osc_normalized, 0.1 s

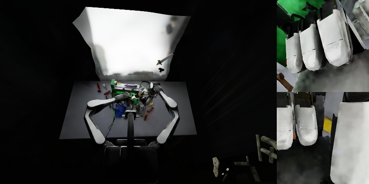R 506 -89 64, 66 25 -71, 74 -5 67, 20, tips 40 97 68, 43 50 73, 26 76 4, 40 74 -8, 53 73 -26. L 519 28 69, 91 27 -32, -33 2 -94, 20, tips 37 -96 69, 36 -50 71, 20 -73 12, 33 -72 -2, 47 -71 -16. Camera -172 -18 1301, 51 -3 -86, -1 -100 2

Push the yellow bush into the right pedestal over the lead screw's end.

[0.000, 0.000, -0.002, 0.000, 0.000, 0.000, 1.00, 0.000, 0.000, 0.000, 0.000, 0.000, 0.000, 0.000, 0.000, 0.000, 0.000, 0.000, 0.000, 0.000, 0.000, 0.000, 0.001, 0.000, 0.003, 0.000, 0.000, 0.000, 0.26, -0.001, -0.008, 0.002, 0.000, 0.006, 0.002, 0.000, 0.000, 0.000, 0.000, 0.000, 0.000, 0.000, 0.000, 0.000]
